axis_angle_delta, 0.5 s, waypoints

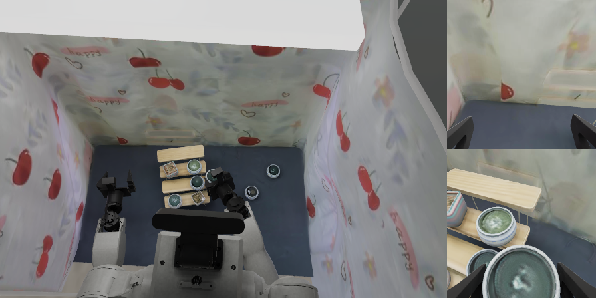R 462 9 233, 74 48 -47, 54 -84 -1, 63. L 445 388 248, 97 13 -20, 13 -99 1, 89. Camera 15 -48 1486, 41 1 -91, 6 -100 1

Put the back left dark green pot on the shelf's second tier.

right position: -1.2 10.0 -0.5; rotation: 0.66 -0.47 0.59 4.3; gripper: 2.3
left position: 0.0 0.0 0.0; gripper: 9.0
